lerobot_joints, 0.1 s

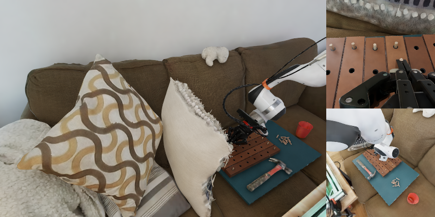R joints -39 75 27 -101 35 142 30, 505 74 99, -1 81 -59, 100 1 0, 4. Camera 1 733 880, 70 -37 -60, -43 -90 5
{"j1.pos": -38.9, "j2.pos": 75.2, "j3.pos": 26.8, "j4.pos": -100.8, "j5.pos": 35.2, "j6.pos": 141.8, "j7.pos": 30.2, "grip.pos": 4}

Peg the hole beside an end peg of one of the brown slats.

{"j1.pos": -38.7, "j2.pos": 75.9, "j3.pos": 26.7, "j4.pos": -100.2, "j5.pos": 35.3, "j6.pos": 142.1, "j7.pos": 29.9, "grip.pos": 0}
